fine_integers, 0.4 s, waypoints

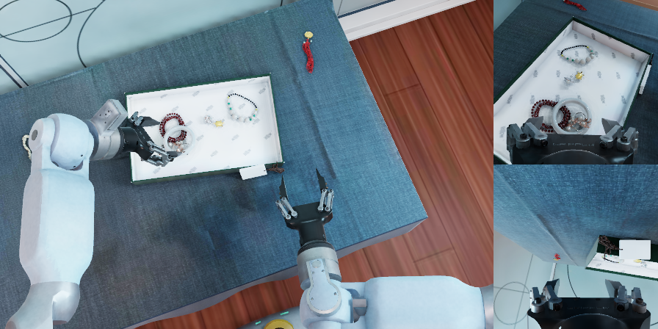R 418 -155 100, 91 -21 -37, 17 97 -16, 69. L 599 75 64, 11 -57 -81, -96 -28 7, 87. Camera 182 46 1187, 26 -9 -96, -34 -94 0
41775,-15522,9988,604,19555,-2653,6853,59910,7533,6352,21338,-15657,6240,8731

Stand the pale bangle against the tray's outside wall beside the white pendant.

41785,-15511,10001,612,19554,-2661,6880,60289,5792,2446,21362,-15680,6307,8698
